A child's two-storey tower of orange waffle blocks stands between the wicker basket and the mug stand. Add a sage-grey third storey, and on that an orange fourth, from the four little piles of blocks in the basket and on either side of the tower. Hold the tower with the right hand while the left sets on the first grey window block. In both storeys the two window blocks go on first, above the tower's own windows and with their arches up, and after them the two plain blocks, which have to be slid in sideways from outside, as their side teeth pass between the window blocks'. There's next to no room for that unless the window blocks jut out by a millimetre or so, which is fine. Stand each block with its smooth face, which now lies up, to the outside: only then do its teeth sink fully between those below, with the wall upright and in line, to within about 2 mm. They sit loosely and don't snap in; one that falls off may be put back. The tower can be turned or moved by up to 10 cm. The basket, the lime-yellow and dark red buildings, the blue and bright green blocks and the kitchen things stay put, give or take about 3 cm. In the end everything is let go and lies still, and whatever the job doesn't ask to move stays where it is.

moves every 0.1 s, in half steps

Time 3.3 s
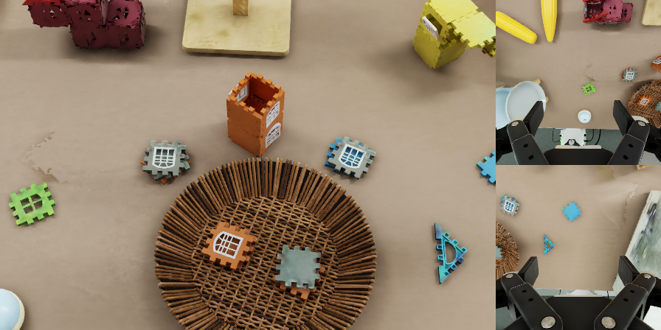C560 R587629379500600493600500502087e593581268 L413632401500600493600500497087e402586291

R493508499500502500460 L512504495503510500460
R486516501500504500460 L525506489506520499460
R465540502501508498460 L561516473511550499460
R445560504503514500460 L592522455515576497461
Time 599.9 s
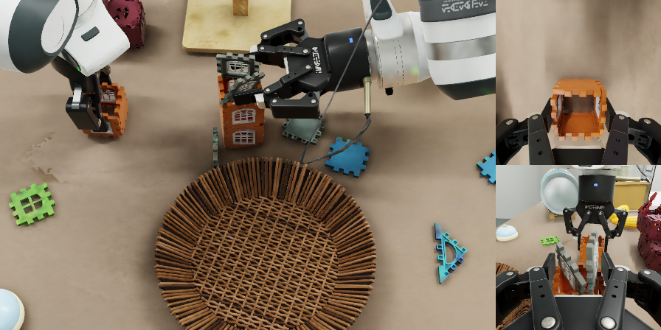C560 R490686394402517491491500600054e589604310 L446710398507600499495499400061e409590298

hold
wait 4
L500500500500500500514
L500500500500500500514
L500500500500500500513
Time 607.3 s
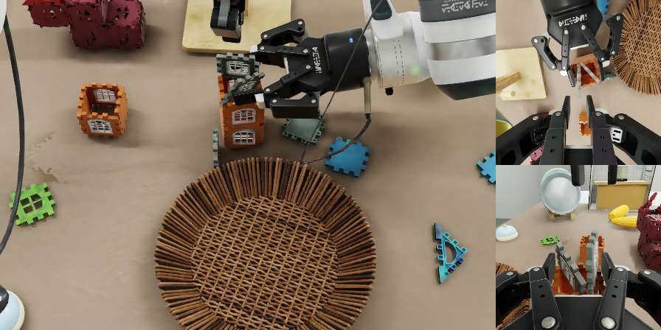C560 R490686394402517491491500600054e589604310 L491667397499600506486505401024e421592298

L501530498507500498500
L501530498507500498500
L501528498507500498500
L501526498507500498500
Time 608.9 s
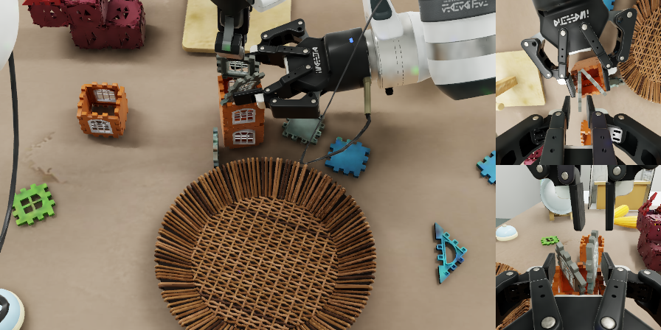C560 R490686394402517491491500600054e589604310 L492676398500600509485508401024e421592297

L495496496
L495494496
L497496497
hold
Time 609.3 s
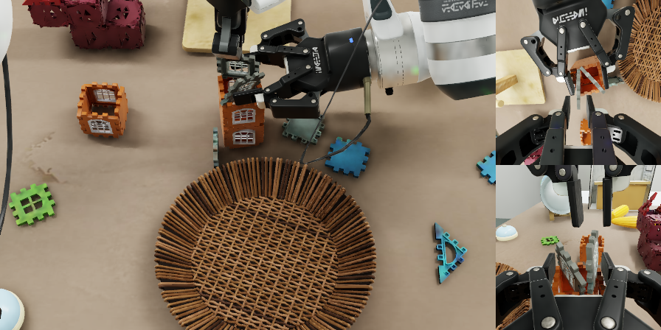C560 R490686394402517491491500600054e589604310 L491675397500600509485509402024e420591296

hold
hold
hold
hold
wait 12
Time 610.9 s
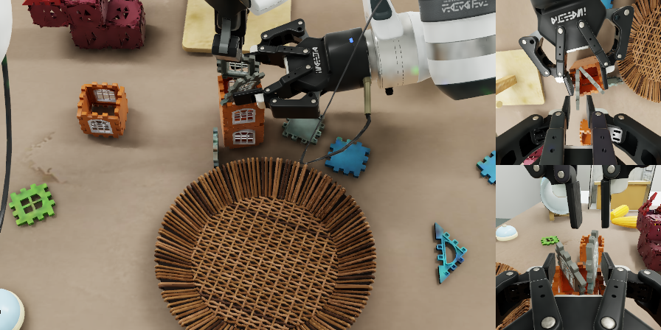C560 R490686394402517491491500600054e589604310 L492675397500600509485509402024e420591296

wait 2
L502502501
L500504500
L500512500
L500516500
L499520502
L499522502
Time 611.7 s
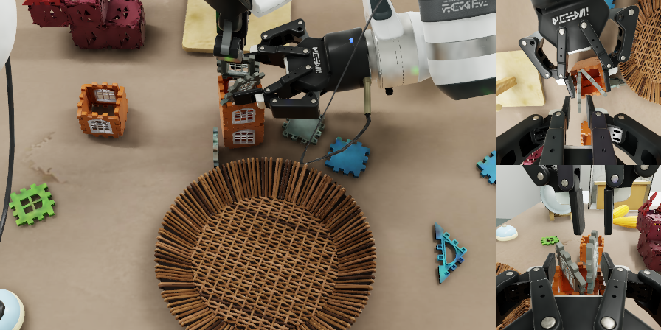C560 R490686394402517491491500600054e589604310 L492677398500600509485509402024e421592297

L498516499
L497516497
L497516497
L495514496
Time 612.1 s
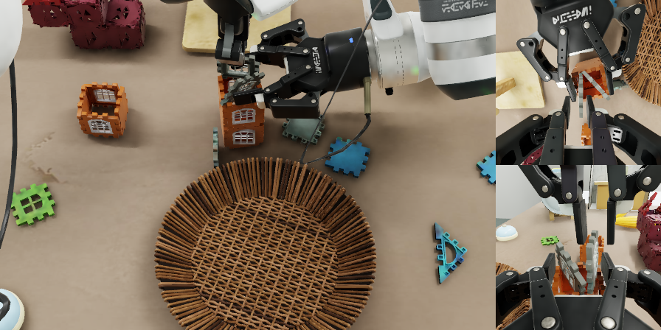C560 R490686394402517491491500600054e589604310 L492679398500600509485509402024e421593298

L495516496
L495512493
L495510493
L494508492
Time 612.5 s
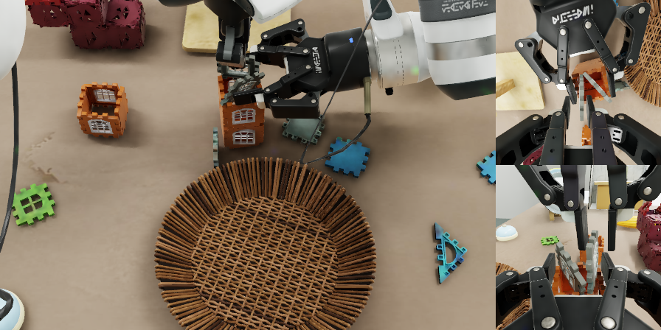C560 R490686394402517491491500600054e589604310 L492680399500600509485509402024e421593299

L494506492
L494504492
L494504492
L494502492
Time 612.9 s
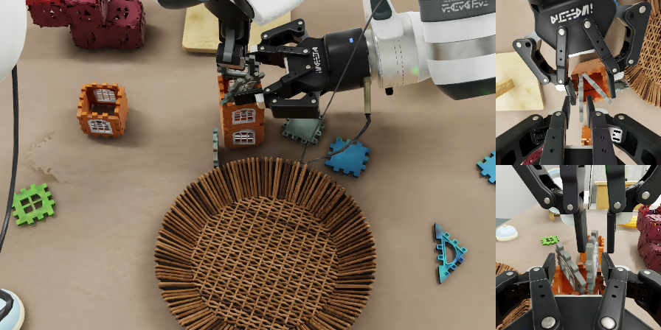C560 R490686394402517491491500600054e589604310 L492681398500600509485509401024e421593299

L492500494
L494496495
L494494495
L495494496
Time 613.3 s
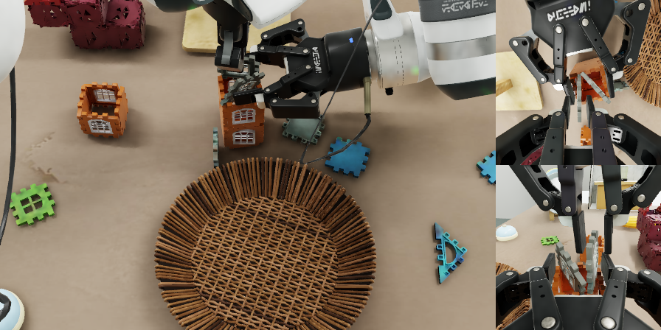C560 R490686394402517491491500600054e589604310 L492681398500600509485509401024e421593298

L497496497
hold
hold
hold
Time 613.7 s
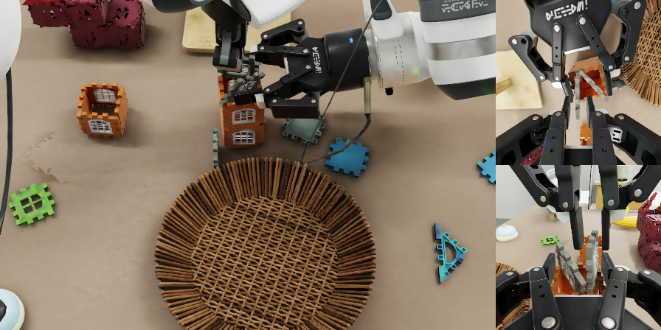C560 R490686394402517491491500600054e589604310 L491681398500600509485509402024e421592298

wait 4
L502502501
L502504504
L502504504
L502504504
L503504503
L503504503498500499491
L503504503498500499491
L503504503498500499492
L503504503
